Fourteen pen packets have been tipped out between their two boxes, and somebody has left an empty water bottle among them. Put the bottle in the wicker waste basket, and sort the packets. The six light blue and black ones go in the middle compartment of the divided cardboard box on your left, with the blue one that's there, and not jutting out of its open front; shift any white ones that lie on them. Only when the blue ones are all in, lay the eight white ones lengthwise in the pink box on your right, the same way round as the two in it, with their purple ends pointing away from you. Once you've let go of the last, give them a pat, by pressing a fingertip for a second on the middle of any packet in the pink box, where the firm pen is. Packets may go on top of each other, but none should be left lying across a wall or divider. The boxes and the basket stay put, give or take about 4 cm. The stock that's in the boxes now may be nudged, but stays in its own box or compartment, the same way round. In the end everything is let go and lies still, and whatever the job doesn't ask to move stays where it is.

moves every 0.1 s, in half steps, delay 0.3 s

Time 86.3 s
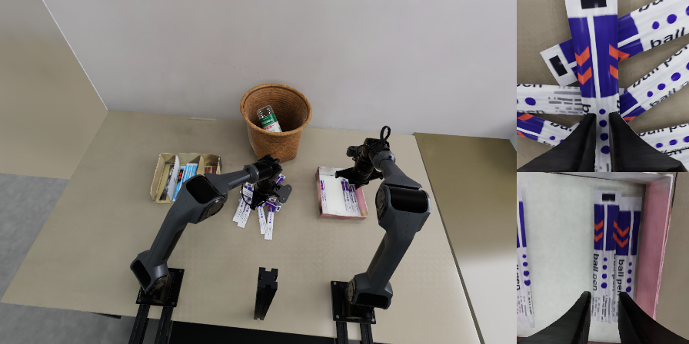C556 R594712380501600502600499495019 L510730374491600504454500411009

L502420498507500493492
L502446498504500496492
L502466498
L502480498
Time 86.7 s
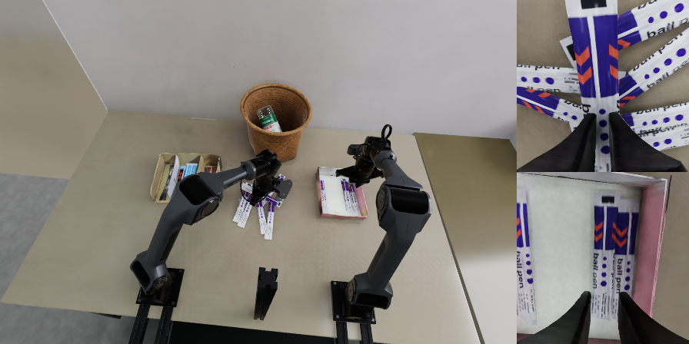C556 R594710381501600502600499495019 L510720375495600508455505411009

L502484498
L504484498
L502484498
L502486498
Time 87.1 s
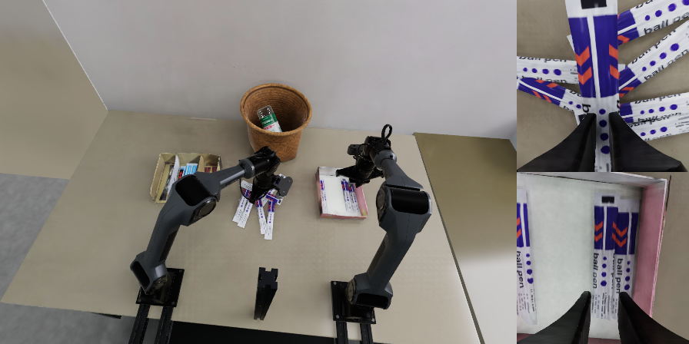C556 R594710381501600502600499495019 L510718375496600508455505411009

L502490498
L502494500
hold
hold
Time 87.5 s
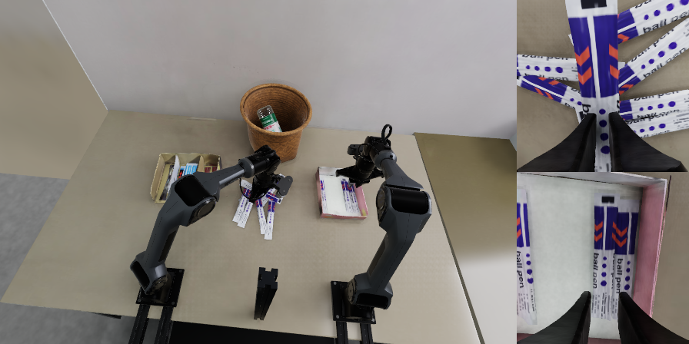C556 R594710381501600502600499495019 L510716375496600509455506411009

hold
hold
L513504489500484496492
L524504480499466492492
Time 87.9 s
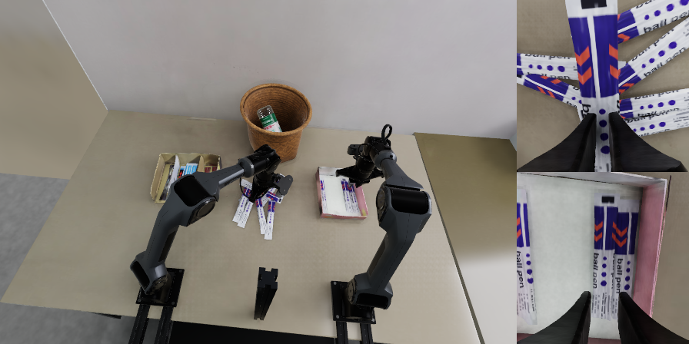C556 R594710381501600502600499495019 L510715375496600509455506411009

L545508464499436488492
L564510452498414482492
L574512446496402480492
L578518443492396481492
L576522443490394481492
